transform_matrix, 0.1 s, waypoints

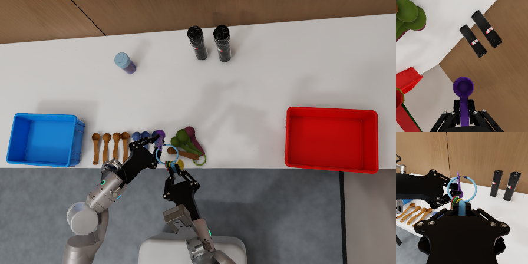R 473 -43 199, 89 39 -24, 40 -92 -1, 11. L 551 6 182, 75 -59 -31, 64 52 56, 12. Camera 447 -216 861, 18 17 -97, 1 -99 -17
right matrix: 0.219 0.403 0.888 0.473 0.091 -0.915 0.393 -0.043 0.971 -0.005 -0.237 0.199; gripper: 0.011
left matrix: 0.170 0.645 0.745 0.551 0.623 0.516 -0.588 0.006 -0.764 0.564 -0.314 0.182; gripper: 0.012

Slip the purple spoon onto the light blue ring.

right matrix: 0.221 0.403 0.888 0.473 0.090 -0.915 0.393 -0.043 0.971 -0.007 -0.239 0.199; gripper: 0.000
left matrix: 0.166 0.648 0.743 0.541 0.624 0.515 -0.588 0.016 -0.764 0.561 -0.319 0.176; gripper: 0.001
